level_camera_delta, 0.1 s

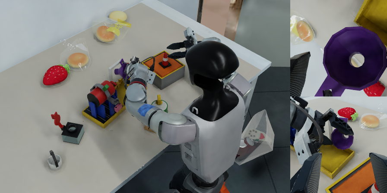R 99 909 1136, -99 16 -3, -3 2 100, 50. L -68 1000 1124, -28 65 70, -34 62 -71, 79. Camera 1089, 0 72 70, 100 0 0

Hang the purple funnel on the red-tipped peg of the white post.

R500500500500500500499 L500500500500500500501
